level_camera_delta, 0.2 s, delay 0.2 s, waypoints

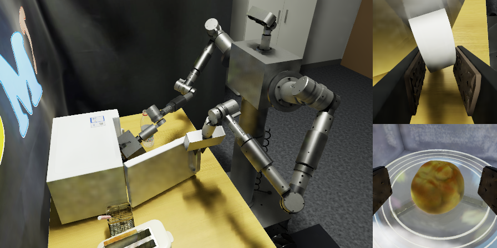R -349 822 901, -78 37 -51, -55 -1 84, 77. L 53 764 911, -15 89 44, 95 0 32, 24. Camera 954, 0 56 83, 100 0 0

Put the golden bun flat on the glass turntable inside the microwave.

R588493550500491499501 L499500501500500500476
